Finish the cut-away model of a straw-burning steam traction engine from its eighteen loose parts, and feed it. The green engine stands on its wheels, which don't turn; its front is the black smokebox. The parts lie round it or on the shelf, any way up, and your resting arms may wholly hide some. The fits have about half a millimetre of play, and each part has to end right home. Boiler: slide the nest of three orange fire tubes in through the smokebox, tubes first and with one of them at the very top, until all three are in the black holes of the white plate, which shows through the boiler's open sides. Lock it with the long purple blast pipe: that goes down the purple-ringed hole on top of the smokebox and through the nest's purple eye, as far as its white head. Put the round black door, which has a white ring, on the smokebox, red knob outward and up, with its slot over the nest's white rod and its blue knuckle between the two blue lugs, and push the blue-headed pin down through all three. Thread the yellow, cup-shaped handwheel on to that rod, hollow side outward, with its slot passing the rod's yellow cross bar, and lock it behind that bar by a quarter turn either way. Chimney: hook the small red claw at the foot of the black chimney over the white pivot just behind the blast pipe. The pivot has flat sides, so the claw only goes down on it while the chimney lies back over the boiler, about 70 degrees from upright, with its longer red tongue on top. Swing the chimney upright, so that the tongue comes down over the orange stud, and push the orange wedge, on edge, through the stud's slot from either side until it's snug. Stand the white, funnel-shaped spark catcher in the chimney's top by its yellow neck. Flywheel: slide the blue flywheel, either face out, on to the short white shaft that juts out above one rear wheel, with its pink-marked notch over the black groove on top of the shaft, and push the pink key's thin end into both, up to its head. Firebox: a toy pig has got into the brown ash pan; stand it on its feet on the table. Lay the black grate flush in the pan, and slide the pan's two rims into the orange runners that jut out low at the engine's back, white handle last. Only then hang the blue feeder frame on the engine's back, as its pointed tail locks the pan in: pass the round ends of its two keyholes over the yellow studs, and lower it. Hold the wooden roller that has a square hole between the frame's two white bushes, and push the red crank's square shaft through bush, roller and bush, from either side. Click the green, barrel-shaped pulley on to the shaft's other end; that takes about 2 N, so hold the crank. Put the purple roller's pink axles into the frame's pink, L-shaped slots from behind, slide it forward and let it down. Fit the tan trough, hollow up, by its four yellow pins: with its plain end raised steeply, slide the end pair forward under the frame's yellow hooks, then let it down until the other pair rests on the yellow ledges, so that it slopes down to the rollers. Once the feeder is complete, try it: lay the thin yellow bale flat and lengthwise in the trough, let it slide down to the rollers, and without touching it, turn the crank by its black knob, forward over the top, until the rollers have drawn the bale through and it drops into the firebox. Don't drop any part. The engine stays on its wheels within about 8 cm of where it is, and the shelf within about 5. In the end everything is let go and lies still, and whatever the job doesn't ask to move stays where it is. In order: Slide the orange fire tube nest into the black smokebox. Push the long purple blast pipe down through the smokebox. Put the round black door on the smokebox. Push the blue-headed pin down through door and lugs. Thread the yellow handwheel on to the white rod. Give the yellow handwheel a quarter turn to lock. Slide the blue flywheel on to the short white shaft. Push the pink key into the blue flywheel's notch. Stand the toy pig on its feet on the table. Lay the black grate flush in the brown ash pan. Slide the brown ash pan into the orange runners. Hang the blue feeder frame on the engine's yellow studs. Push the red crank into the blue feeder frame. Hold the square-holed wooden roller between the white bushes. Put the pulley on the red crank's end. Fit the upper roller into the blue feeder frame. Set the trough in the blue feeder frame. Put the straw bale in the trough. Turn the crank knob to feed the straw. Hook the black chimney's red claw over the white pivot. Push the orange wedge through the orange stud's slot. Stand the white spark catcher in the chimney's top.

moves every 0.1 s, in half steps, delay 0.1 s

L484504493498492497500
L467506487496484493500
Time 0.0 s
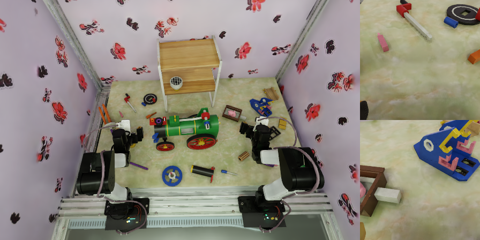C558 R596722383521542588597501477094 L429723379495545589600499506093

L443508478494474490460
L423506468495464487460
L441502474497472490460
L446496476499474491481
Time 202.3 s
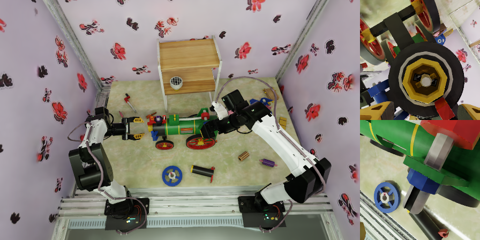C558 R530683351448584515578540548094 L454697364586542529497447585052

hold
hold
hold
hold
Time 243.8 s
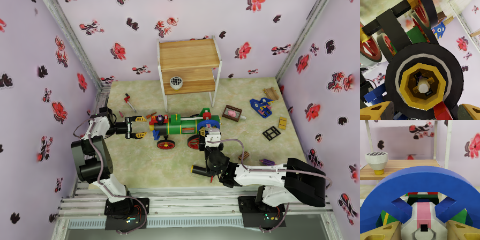C558 R528681356497501600600497503034 L457698366591533525498444583052

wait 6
R500500500
hold
hold
hold
R498502497500500500514
R496504493500500500514
R500504488500502500513
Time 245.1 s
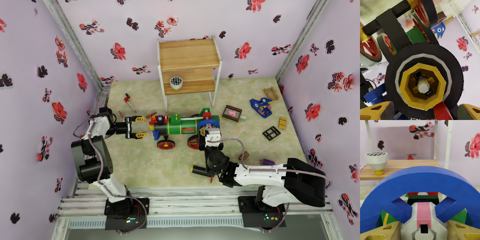C558 R528680356497501600600497503046 L457698366591533525498444583052

R507508484499504498500
R512508472499506498500
R517508462499510498500
R514508452499506498500
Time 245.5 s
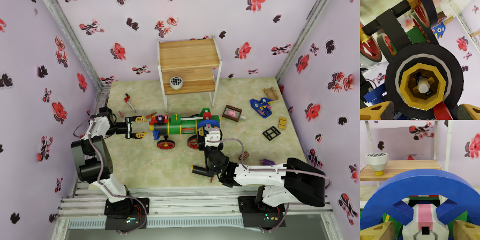C558 R527680355497501600600497503046 L457698366591533525498444583052

R515508454
R518508459
R522510462498504497500
R521512465
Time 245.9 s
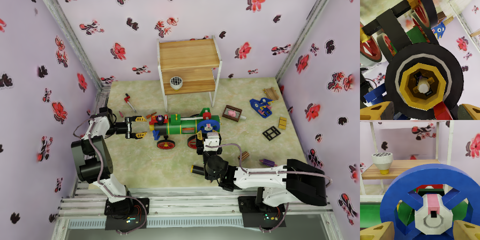C558 R526680350496500600600498504046 L457698366591533525498444583052

R522514466500502496500
R520520467499502494500
R519522470498502492500
R520516474499504494500
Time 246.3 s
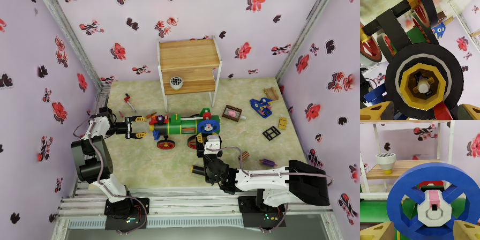C558 R525679347495500600600499505046 L457698366591533525498444583052

R523514480499504494500
R523516484499504494500
R523516484499504494500
R523518484499504494500
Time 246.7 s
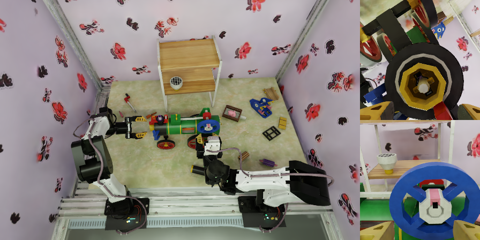C558 R525679346495500600600500505046 L457698366591533525498444583052

R521518485498504492500
R518514487499504494500
R512508493
R507508496
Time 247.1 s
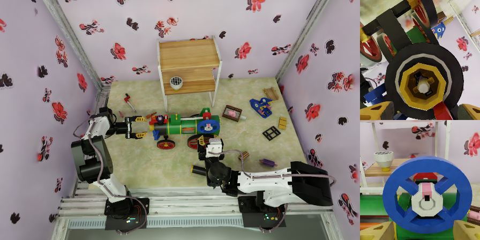C558 R528680345496501600600499504046 L457698366591533525498444583052

R502504499
hold
hold
hold
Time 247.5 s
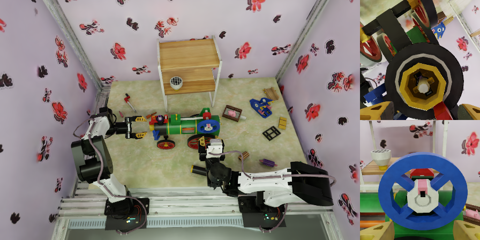C558 R529681344497501600600498503046 L457698366591533525498444583052

L490514503501500513500
L481528507503502528500
L467534519509502543500
L457532533514502552500
L451526543520504558500
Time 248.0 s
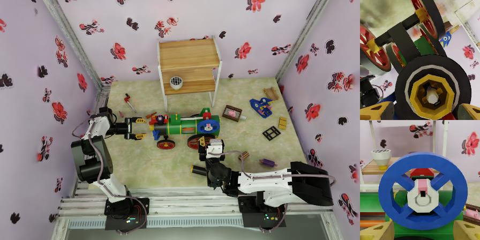C558 R529681344497501600600498503046 L455702367586545524506444583052

L448524549524506560500
L446528550524506560482
L443530552522504561482
L444528554523504563490
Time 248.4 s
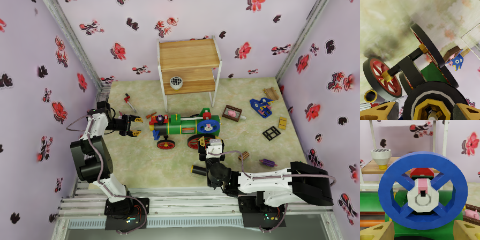C558 R529681344497501600600497503046 L448706372572563527522442578035

L443524557526506564500
L442520560526506564500
L440518563527504565500
L438516564527504565500
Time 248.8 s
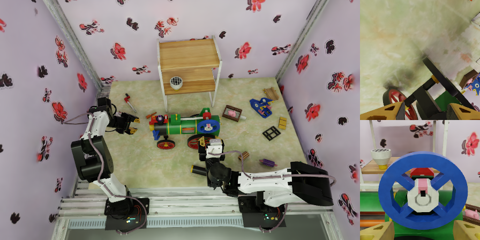C558 R529681344497501600600497503046 L442711376555578529539445574035

L437514567530504566500
L434510569530504566500
L433508572531502565500
L433506572530502566500
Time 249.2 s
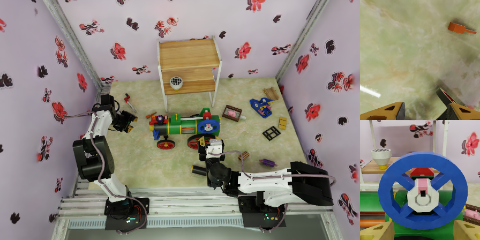C558 R529681344497501600600497503046 L435714381533588535555452568035

L433508572530502566500
L433510567528502567500
L434512565528500567500
L435508564528500567500
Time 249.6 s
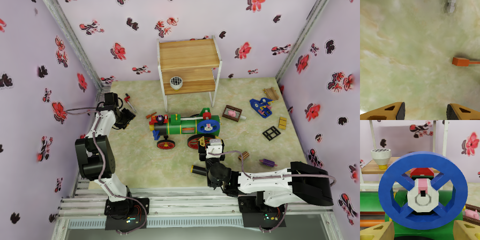C558 R529681344497501600600497503046 L430716386514590542567460562035

L435504566530498566500
L434498569531498565500
L432494570532498567500
L435490571534498566500
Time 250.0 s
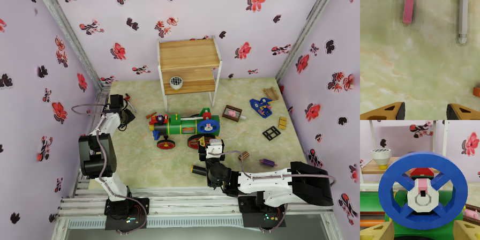C558 R529681344497501600600497503046 L423721392489587549579477558035

L440484568532498562500
L449478560530496552500
L459478549524496541500
L467480538521496532500
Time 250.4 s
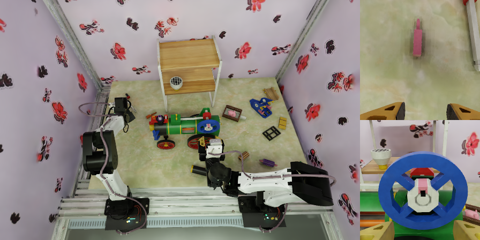C558 R529681344497501600600497503046 L418724396473579555583490554035

L474486531515498526500
L479492527513498522500
L482494525512498521500
L484496524512498521500
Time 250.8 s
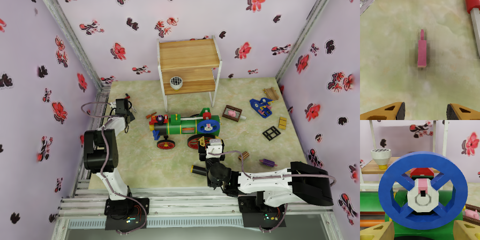C558 R529681344497501600600497503046 L416726397469577556585496553035

L485492523512498521500
L484486524513496518500
L484480524514494515500
L485478525514494512500
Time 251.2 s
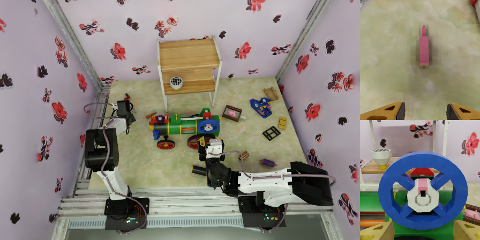C558 R529681344497501600600497503046 L416728397467576556586499552035

L486478524513494511500
L486478524513494511500
L488478523513494511500
L490478522512496509500
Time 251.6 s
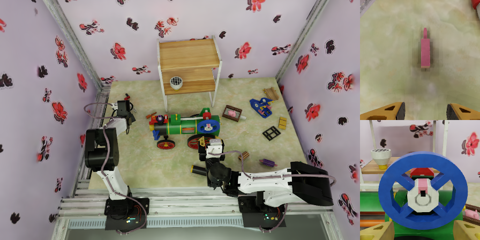C558 R529681344497501600600497503046 L415728398465575556585500553035

L492480518511498507500
L494484513509498504500
L496490509505498501500
L499496505
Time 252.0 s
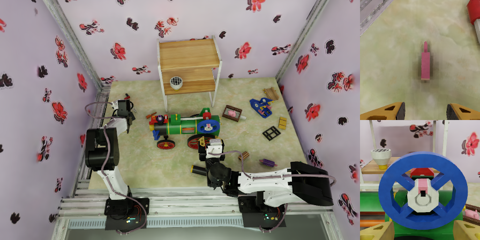C558 R528681344497501600600497503046 L414725400462571559584501554035

L501498502
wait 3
L492508514502500499500
L482518529504500500500
L475532536
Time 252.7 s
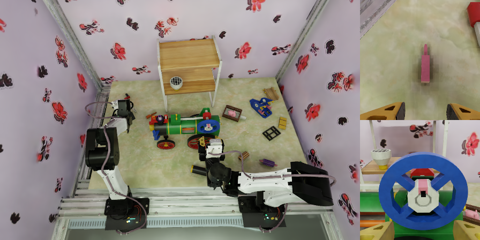C558 R528681344497501600600497503046 L414726401461571559584501554035

L473536537502500499500
L470530532
L477512525
L490500515
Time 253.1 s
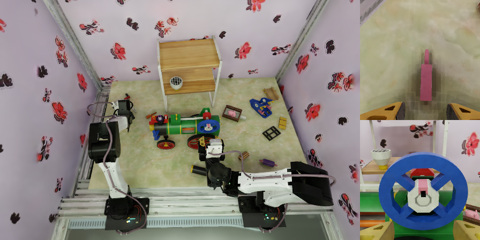C558 R528681344497501600600497503046 L410733405460571558583502555035

L497494511
L499494510
L498496508
L498496508
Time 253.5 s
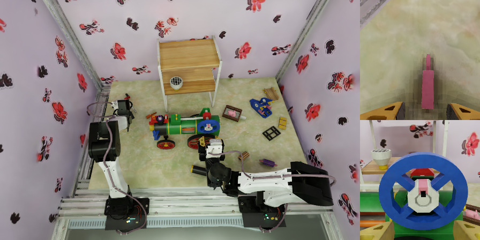C558 R528681344497501600600497503046 L410733406460571558583502555035

L499498505
L493506509
L491514512
L490518515
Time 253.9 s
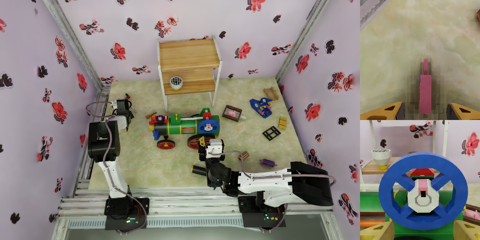C558 R528681344497501600600497503046 L410733407462570560584500554035

L493514509
L495512508
L496510509
L493512511
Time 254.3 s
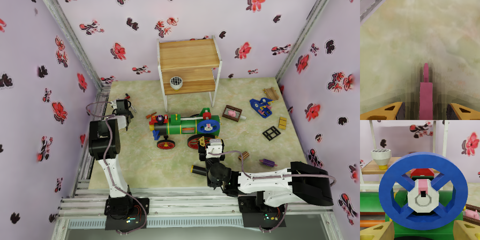C558 R528681344497501600600497503046 L409735409462571560584500554035

L492514510
L492512507
L496508505
L499504503
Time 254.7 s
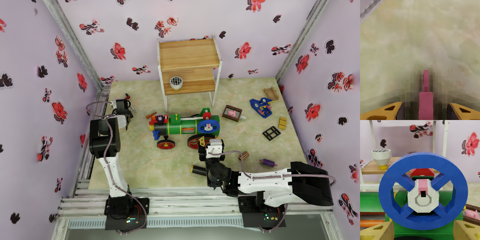C558 R528681344497501600600497503046 L408737411462570560584500554035

hold
L499504498
L499504498
L499504498
L499504498
L499504498
L499504498
L501504497
L499504498
L501504497
L501504497
L501504497
L501504497
L501504497
L501504497
L501504497
L501504497
L501504497
L501504497
L501504497
L501504497
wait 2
L501502497497500499466
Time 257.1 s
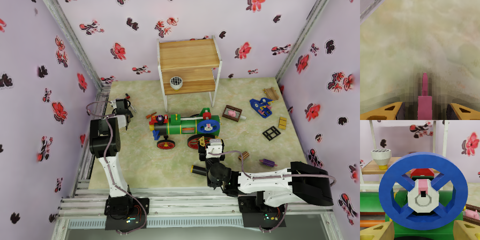C558 R528681344497501600600497503046 L407737411462570560584500554035

L501502497497500499466
L501504497497500499486
L501502497497500499493
L501502497497500499493
